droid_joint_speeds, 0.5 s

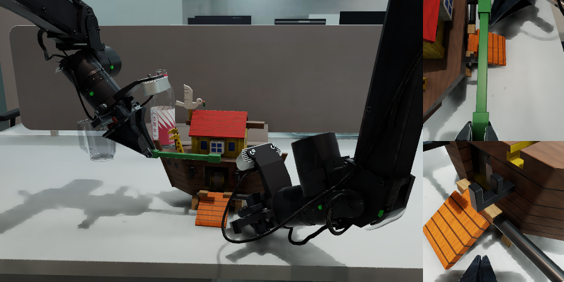R joints 32 112 32 56 -8 -5, 362 -50 22, 68 60 -42, 66 -75 0, 0. L joints -11 122 106 -70 39 87, 399 116 121, -9 -63 -77, -99 15 0, 11. Camera -223 -18 306, 96 4 -26, 4 -100 0

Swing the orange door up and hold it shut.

[0.00, 0.00, 0.00, 0.00, 0.00, 0.00, 1.00, 0.00, 0.00, 0.00, 0.00, 0.00, 0.00, 1.00]
